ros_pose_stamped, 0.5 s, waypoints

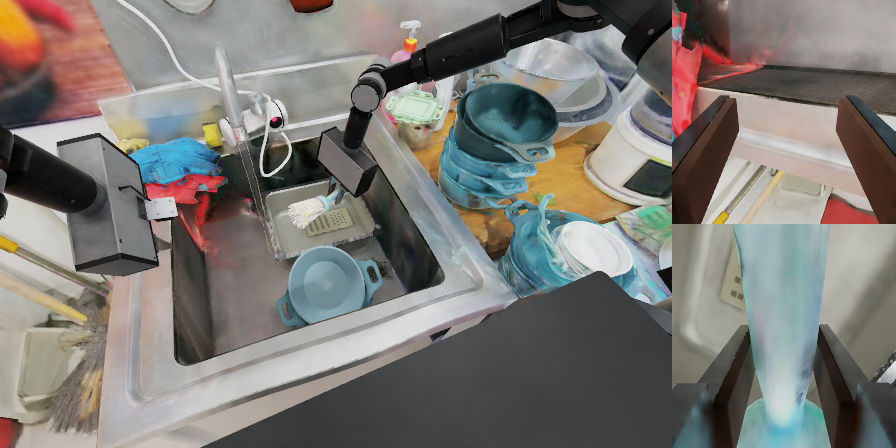R 646 -232 165, 12 16 -98, -93 -33 -17, 23. L 495 114 379, 41 -9 -91, -91 4 -42, 41. Base. Head -22 53. Camera 130 -22 772, 56 -23 -79, -38 -93 1
right_pose: {position: {x: 0.6456, y: -0.2318, z: 0.1649}, orientation: {x: -0.816, y: 0.570, z: -0.001, w: 0.101}}
right_gripper: {position: 0.0226}
left_pose: {position: {x: 0.4949, y: 0.1143, z: 0.3795}, orientation: {x: -0.670, y: 0.711, z: -0.178, w: 0.122}}
left_gripper: {position: 0.0410}
base: {forward: 0.0000, left: 0.0000, turn_left: 0.000}
head: {pan: -0.384, tilt: 0.925}

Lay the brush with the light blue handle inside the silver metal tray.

right_pose: {position: {x: 0.6798, y: -0.2162, z: 0.1036}, orientation: {x: -0.755, y: 0.646, z: -0.011, w: 0.107}}
right_gripper: {position: 0.0000}
left_pose: {position: {x: 0.4949, y: 0.1144, z: 0.3795}, orientation: {x: -0.669, y: 0.711, z: -0.178, w: 0.122}}
left_gripper: {position: 0.0403}
